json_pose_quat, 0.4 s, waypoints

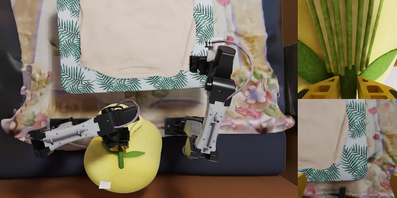R 278 -300 582, 47 0 -88, 2 -100 0, 94. L -56 31 506, -68 -14 -72, 12 -99 8, 17. Camera 155 -63 1782, -2 -1 -100, -1 -100 1
{"right": {"position": [0.278, -0.300, 0.582], "rotation": [0.000, 0.971, 0.009, 0.241], "gripper": 0.094}, "left": {"position": [-0.056, 0.031, 0.506], "rotation": [0.060, 0.927, 0.042, -0.368], "gripper": 0.017}}

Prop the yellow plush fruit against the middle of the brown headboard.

{"left": {"position": [-0.065, -0.076, 0.398], "rotation": [-0.078, 0.880, 0.175, -0.435], "gripper": 0.000}}
